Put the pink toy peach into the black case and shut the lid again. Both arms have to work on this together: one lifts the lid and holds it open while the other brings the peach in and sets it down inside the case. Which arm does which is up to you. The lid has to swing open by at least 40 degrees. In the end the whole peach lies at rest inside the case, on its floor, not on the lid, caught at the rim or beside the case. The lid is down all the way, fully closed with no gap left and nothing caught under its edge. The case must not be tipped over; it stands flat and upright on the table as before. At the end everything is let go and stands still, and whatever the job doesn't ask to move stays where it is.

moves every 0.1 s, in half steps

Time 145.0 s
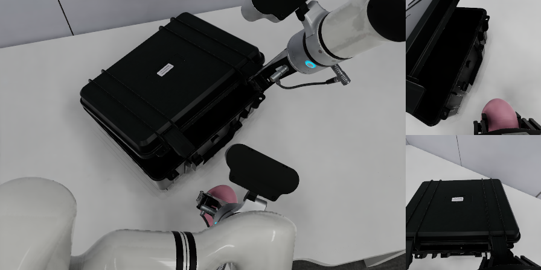C565 R519655352471591530572500570022e578596291 L504685308491589545589528464048e462595270

R459412543496498491490 L480438529514518525490
R453418546496498491490 L470436543514516523490e507454528
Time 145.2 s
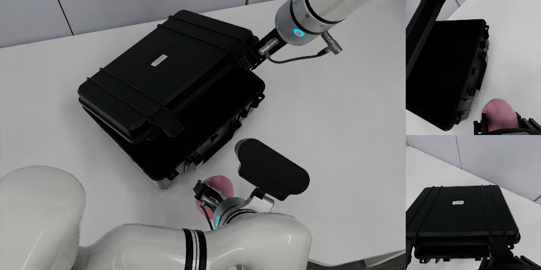C565 R515647356474593527572500570022e571588297 L502679310486586550584537460048e463592272

R450420550493498493490 L460438554512512521490e497452530
R453432548495500493490 L458446553511510518490
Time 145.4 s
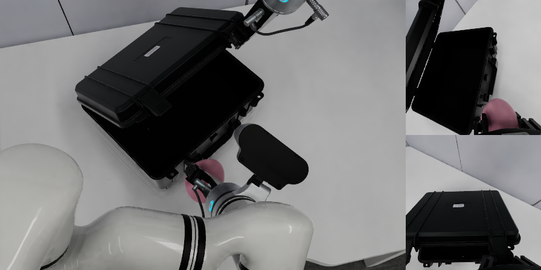C565 R511640360477594524571500570022e562577301 L498673316482583554579544458048e463588275

R455442545497500495490 L465454544510508514490
R473466526 L483474525505504507490
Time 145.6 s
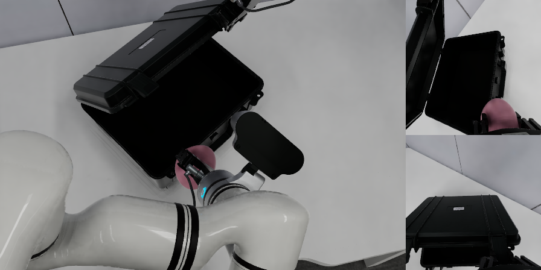C565 R508637363479595522571500571022e555569302 L495670319481581556577548457048e462585276

R486482512 L494490511
R498496502
